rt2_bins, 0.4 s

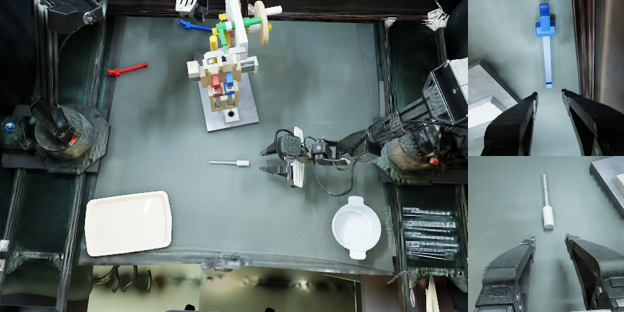R -54 -68 43, 1 84 -54, 100 -2 -1, 32. L 375 118 68, -6 -16 -99, 98 -19 -3, 26. Camera -303 -5 972, 27 2 -96, 4 -100 -1

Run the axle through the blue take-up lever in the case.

0 128 128 128 128 128 128 126 127 128 126 129 128 128 155
